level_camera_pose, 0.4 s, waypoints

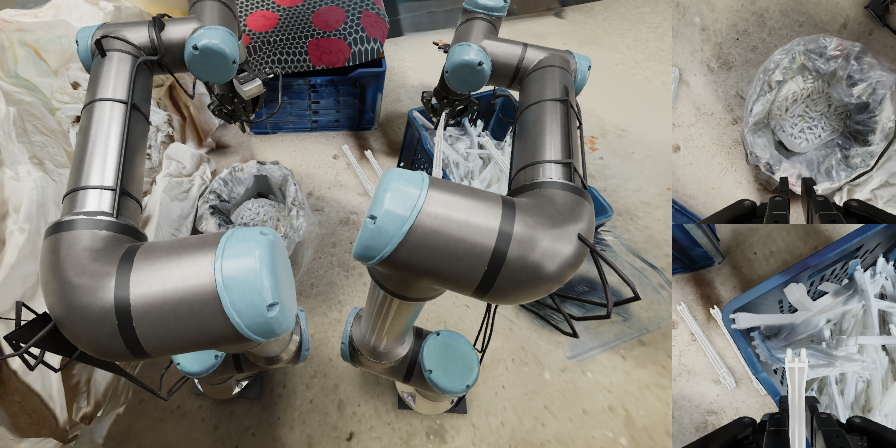R 264 655 691, -1 100 6, 98 2 -19, 16. L -205 600 631, -2 100 2, -79 0 -61, 14. Camera 953, 0 85 52, 100 0 0
R566664423499600506598502481016 L449650408498600502421500439014

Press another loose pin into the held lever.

R591662418498600508599501516000
